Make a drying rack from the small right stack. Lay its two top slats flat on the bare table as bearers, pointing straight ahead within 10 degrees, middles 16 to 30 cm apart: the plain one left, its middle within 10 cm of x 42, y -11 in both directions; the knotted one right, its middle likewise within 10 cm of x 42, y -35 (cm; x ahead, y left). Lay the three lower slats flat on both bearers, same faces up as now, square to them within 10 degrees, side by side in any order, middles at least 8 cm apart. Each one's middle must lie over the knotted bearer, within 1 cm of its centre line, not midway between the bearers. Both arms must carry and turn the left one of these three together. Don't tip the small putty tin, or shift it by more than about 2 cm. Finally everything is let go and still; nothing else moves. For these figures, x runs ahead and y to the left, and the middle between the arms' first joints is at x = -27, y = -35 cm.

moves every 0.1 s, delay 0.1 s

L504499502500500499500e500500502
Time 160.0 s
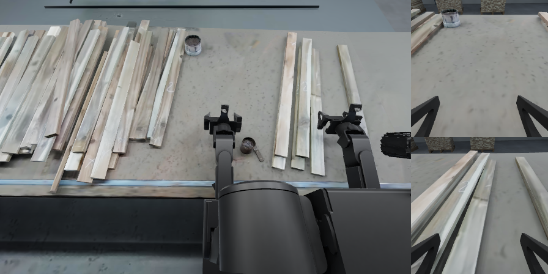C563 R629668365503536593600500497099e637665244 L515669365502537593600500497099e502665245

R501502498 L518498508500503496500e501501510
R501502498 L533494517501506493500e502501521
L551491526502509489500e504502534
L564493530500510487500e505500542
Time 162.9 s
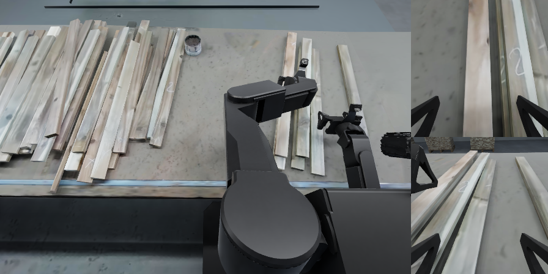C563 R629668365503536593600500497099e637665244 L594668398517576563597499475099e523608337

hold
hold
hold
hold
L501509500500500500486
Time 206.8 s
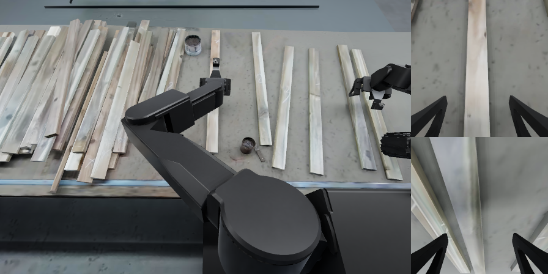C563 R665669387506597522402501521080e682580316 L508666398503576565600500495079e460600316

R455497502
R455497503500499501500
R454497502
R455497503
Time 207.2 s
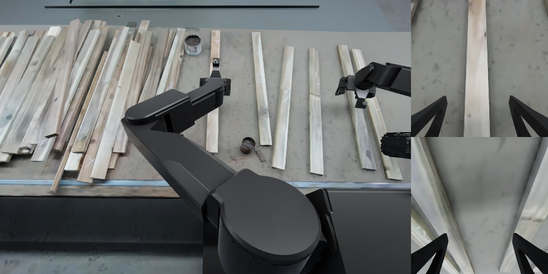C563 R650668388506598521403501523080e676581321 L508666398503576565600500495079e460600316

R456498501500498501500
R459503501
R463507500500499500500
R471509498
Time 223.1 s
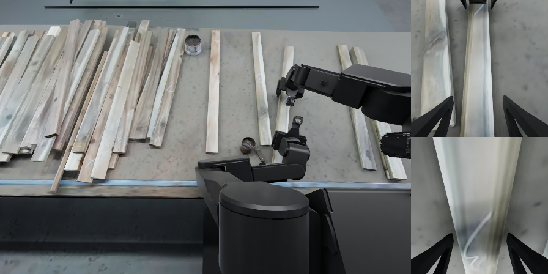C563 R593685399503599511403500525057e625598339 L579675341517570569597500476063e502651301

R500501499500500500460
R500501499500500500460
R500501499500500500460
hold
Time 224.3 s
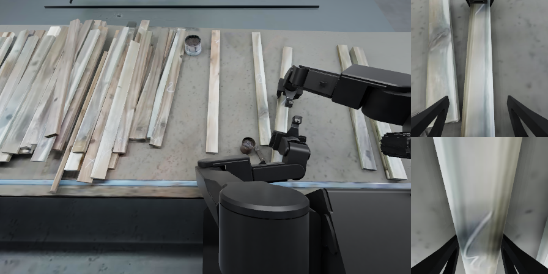C563 R591685396503599511403501524049e625598339 L577674341514572568598502478077e502650301

R510485509 L506486500502503497500e499501498
R511489508 L504489497500501497500
R510491507 L504491496501502497500
R509491506 L505492496501502497500
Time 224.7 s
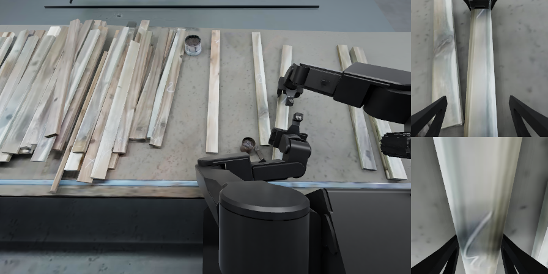C563 R590683397503599511403500523049e626596339 L577672342514571570597503478079e502649302

R509491506 L504493495500502497500
R508492506 L503495497
R503495504 L501498498
R500498501
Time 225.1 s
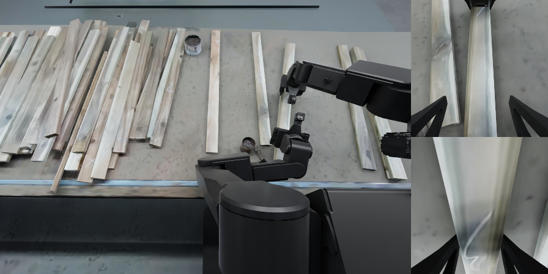C563 R593681398503599512403500525049e627595339 L578670342517570570597501476079e502650302

hold
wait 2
L501508501
L501514502
L498517503
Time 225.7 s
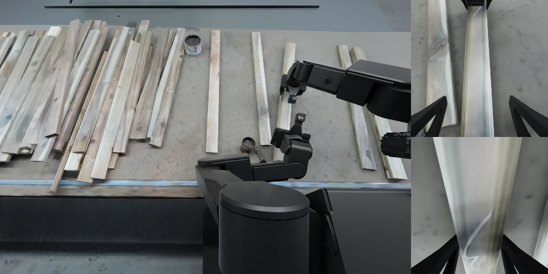C563 R593680399503599512403500525049e627595339 L579671341519569570597499474079e502650302

L497513505499498502500
L495515506499497503500
L494516506500497503500
L495517504499498503500
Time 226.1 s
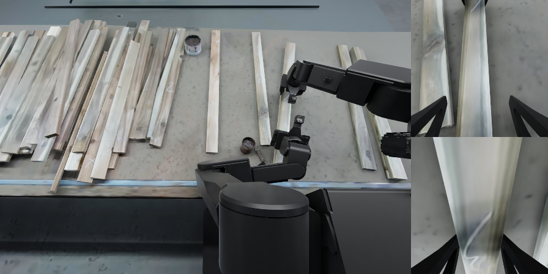C563 R593680399503599512403500525049e627595339 L580674341520569570597498474079e502651299

L496517504499498503500
L495515506500498503500
L495516505499498503500
L495513504499498503500
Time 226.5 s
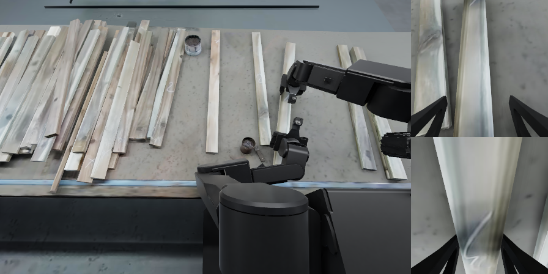C563 R593680399503599512403500525049e627595339 L580677341520569569597498474079e501653297

L495510505499498503500
L496508505500498503500
L496508505500498503460
L496508505500498502460
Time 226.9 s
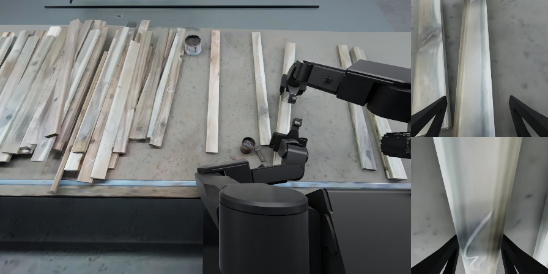C563 R593680399503599512403500525049e627595339 L580678341520569569597498474073e501653297

L496508504500498502460
R498500499 L499505502500500502460
R497500499 L499505502500500502460
R498500499 L499504502500500501460
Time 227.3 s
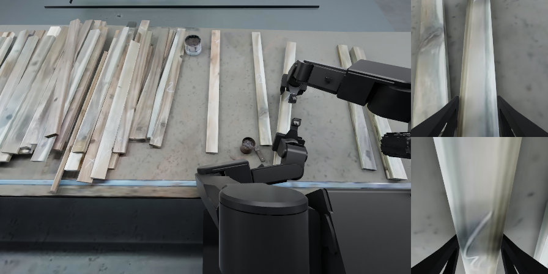C563 R593680399503599512403500525049e628595339 L579679342518569570597499476048e501653297

R498500499 L498504502
R498500498 L498504501
R498501498 L498504501
R497501498 L498504501
R498501498 L498504501
L498504501
L498504501
L498504501
R499486499 L498490501
R499472499 L498475501
R496460499501501500490 L493461502502502500490
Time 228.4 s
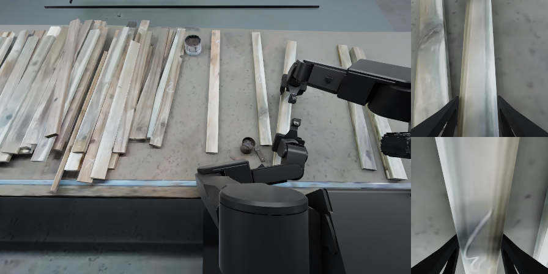C563 R592678398503599511403501525049e628594340 L578678341516572568597500476048e501652297

R499459496501505500490 L489454501503506498490
R494475489500509501490 L476466497503511498490
R490488487500511501490 L466478497502514498490
R489496488499508502490 L469482498502511498490
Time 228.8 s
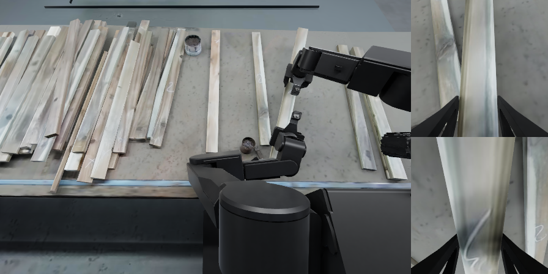C563 R592665396506599512407501536049e632587340 L572668341523571567594501467048e493646303

R488498488500508501490 L469484497502510498490
R488498486501511500490 L466485498501512498490
R484500486500509501490 L466484497502510499490
R482500487500509501490 L466485499502510499490
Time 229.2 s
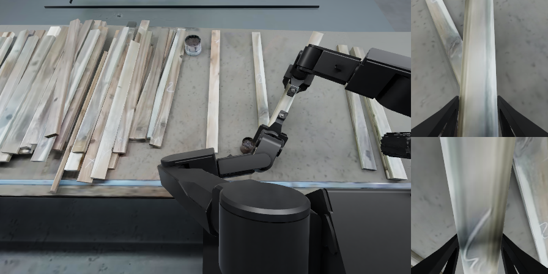C563 R590663390507599509414501550049e632590340 L560666340534572561587501451048e472638299

R486500485501512500490 L465487500502512498490
R484502487500508502490 L468486500502509499490
R485499489501508501490 L470485501502509499490
R488499487501513499490 L467487505503512499490
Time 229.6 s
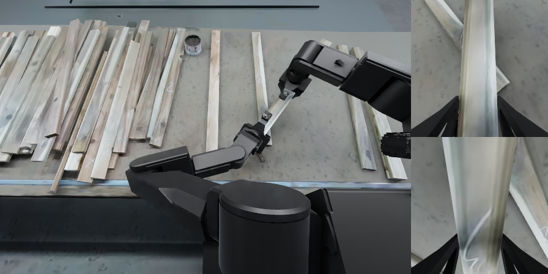C563 R585663384508599507422502563049e631594339 L548666338544572553578499438048e455626292

R491497493502511500490 L471487508505509500490
R492500492502512500490 L472489511504510501490
R491506484500515499490e502498500 L469494509501514500490
R492510488499512501490e500489502 L472494507502509501490
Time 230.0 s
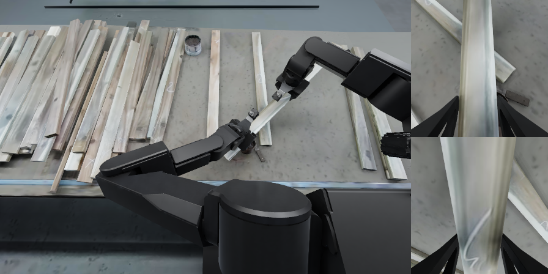C563 R580660379508599507434500575049e632593339 L537664339553571546566499425048e444613287

R497504489502509496490 L478494510503508500490
R493500485502513497490 L476493512503514499490
R488502479501515499490 L466493513502516500490
R489502479501515499490e501490501 L467494515502516500490
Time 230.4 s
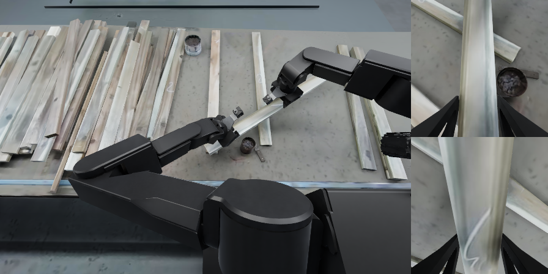C563 R575662372510599505450500587049e632590340 L525665342560571536551500414048e437601284

R491503478500515499490e502488501 L473495516502516500490
R493500479501515497490 L476495517502515499490
R491501478500515498490 L478495518502515500490
R492505476500516499490e499497501 L480498517501516500490
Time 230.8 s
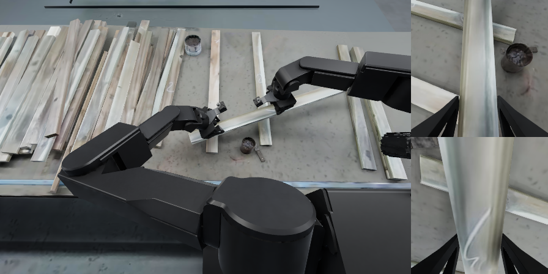C563 R568661364510599503472500596049e632587340 L512663346567571521529501404048e436595285

R492508476499516499490e497495501 L485501517500517499490
R494506479500515498490 L487502520500515499490
R491514481501513498490 L490509517501513499490
R490524478499510499490e487507501 L491517509500510500490
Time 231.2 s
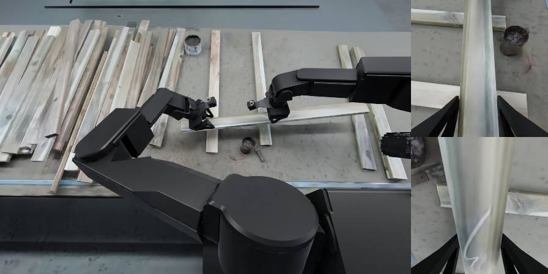C563 R564663355511599501496500600049e631587340 L506665352571570504505502400048e440596293

R492523481498506499490e484500502 L492517503499506500490
R497520489500502497490 L496515503500503499490
R499518497501501498490 L498516503e506502509
R499521494 L498518501500501500490e506502508
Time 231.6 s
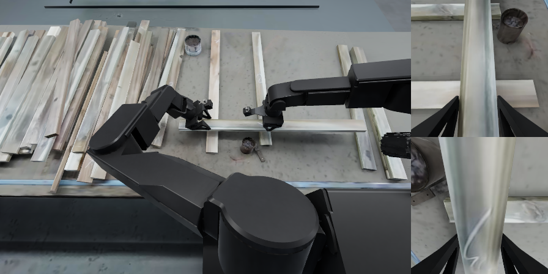C563 R562670351510599499505500600049e628589341 L503671353572570497495501400048e444599298

R497519494e484499501 L496514501
R498515497e483494502 L499509503
R500510500501500496490 L500507503
R500511499 L500507503
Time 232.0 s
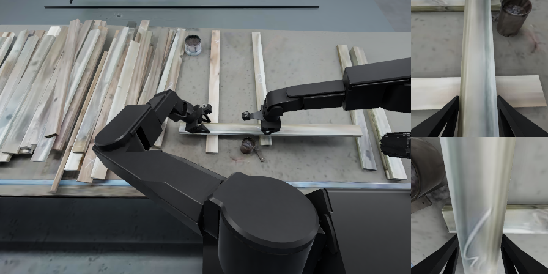C563 R561675349510600498506501600049e625589341 L503677352571570495494500400048e446600300

R499512497 L500507503
R499513497 L500508502
R499514497e490504500 L499509501
R499514497e490504500 L499510501
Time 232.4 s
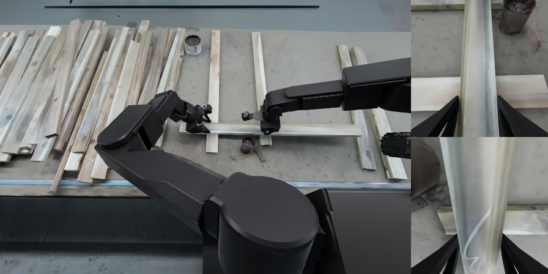C563 R561677350510599499506500600049e624589341 L503678353572570496494501400048e447601301

R500510497 L500509500
R499507496 L500509500
R499507496 L500509500
R499507496 L500509500
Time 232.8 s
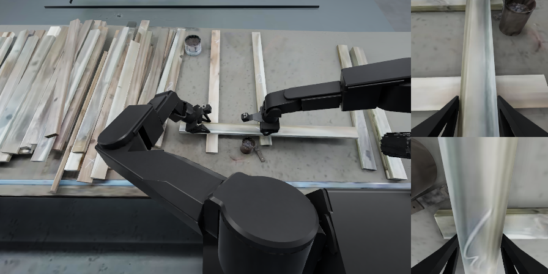C563 R561678350510599499506500600049e623589341 L503678353572569496494501400048e447601301

R499507497 L500509499
R498505497 L500509499
R498504496 L500509499
R498502497 L500509499
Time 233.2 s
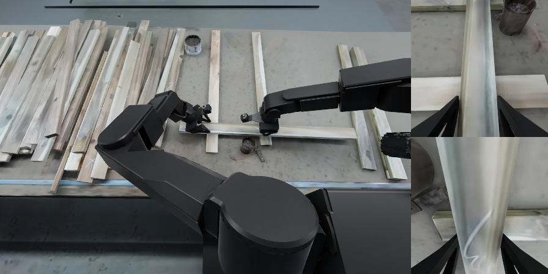C563 R561679350512599500507500600049e622589341 L503678353572569496494501400048e447601301

R498501497 L500509499
R499501497 L500509499
R499501498 L500509499
L500509499
L500509499
L500509499
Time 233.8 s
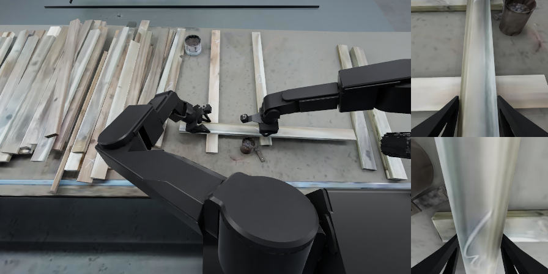C563 R562680350512599499507500600049e621590341 L503678353572569496494501400048e447601301

L500509499
R499500500500499501533 L500509499500500502534
R499500499500499501533 L500509499500500502534
R500499500500500500529 L501508498500500501529
R504499502500501500509 L500503498500500500509
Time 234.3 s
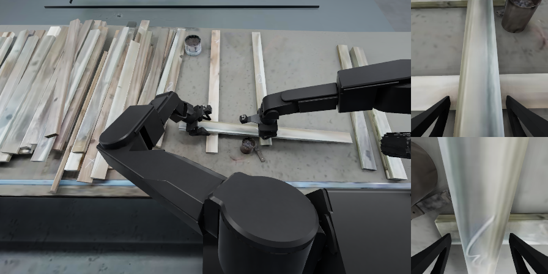C563 R560680349511599499506500600075e621590341 L503680354571570497494501400075e447601302

R504499503
R505499502
R504500502
R503488502 L500490500
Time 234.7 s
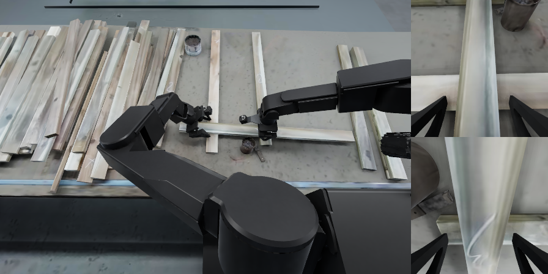C563 R560680349511599499506500600080e621590341 L503681353571570497494501400079e447602301

R504476503 L500480500
R508463505501502501500 L501462501
R514455510502504501500 L503450502
R527470512503508502500 L500445506505503498500
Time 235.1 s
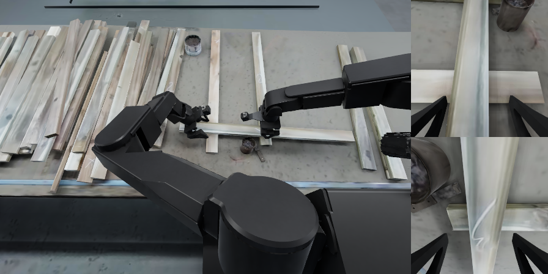C563 R561671348512599499507501600080e624585341 L500677351570572495497496400079e445599299

R534487513504512504500e536482497 L495451503505503498500
R538496511503513503500e536488495 L491461500503502499500
R540497510503511501500 L485466498503502499500e490476491
R537497511504511503500 L483468499503502498500e491476491
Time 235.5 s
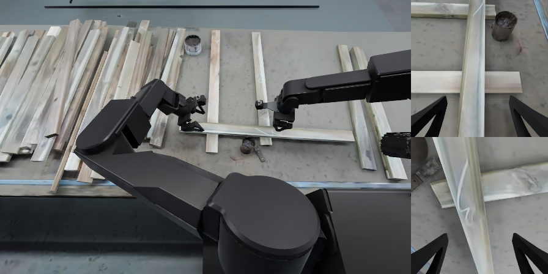C563 R573666353507600501522497597080e637579340 L496662352570571496496498400079e441592296

R540498512504512502500 L477473495502502500500
R528498509503508501500 L487483496
R526498509503508502500 L485486498
R530498511504510503500 L478485498502502500500
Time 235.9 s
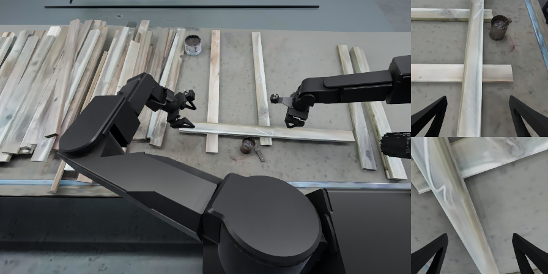C563 R585666356505600505535494593080e649578337 L487656350571571496495499400079e438585292

R542498514504513502500 L472482499e494480492
R531499510502509501500 L481484502503499500500e496481495
R525498508503508502500 L477490500
R528497510504510503500 L474492498
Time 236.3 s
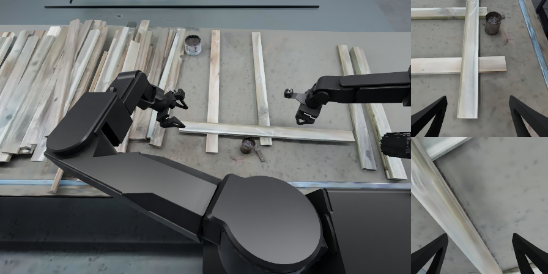C563 R596666360503600508548492588080e659578332 L480652348571570495493500400079e436581290

R541498512504513503500e536505480 L466490499
R531499510503510501500e527506484 L476490502
R526501507502509502500 L484492502
R528500509503510503500 L487492502e500488501
